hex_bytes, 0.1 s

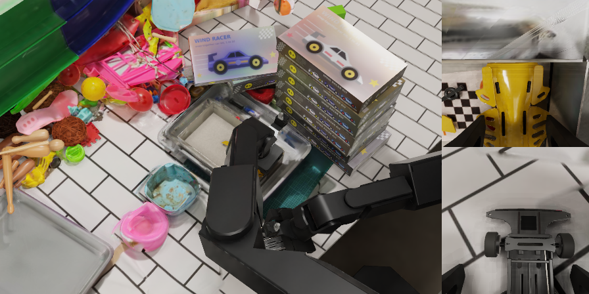R 115 1134 400, -61 77 -19, -30 -1 95, 87. L 96 1123 620, 11 98 14, 77 0 -64, 50. Camera 1151, 0 86 51, 100 0 0

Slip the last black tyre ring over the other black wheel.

82F8058238008008001E08017FE7FB8008008007CC
